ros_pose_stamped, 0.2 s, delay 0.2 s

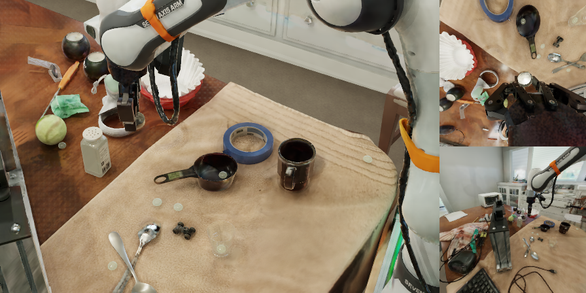R 611 -117 145, 1 2 -100, -34 94 1, 44. Camera 38 814 1084, 28 -67 -68, -92 -38 0
pose: {position: {x: 0.6113, y: -0.1172, z: 0.1447}, orientation: {x: -0.175, y: 0.985, z: 0.007, w: 0.008}}
gripper: {position: 0.0438}

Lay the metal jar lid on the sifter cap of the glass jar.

pose: {position: {x: 0.6919, y: -0.0929, z: 0.1417}, orientation: {x: -0.158, y: 0.987, z: 0.001, w: -0.004}}
gripper: {position: 0.0030}
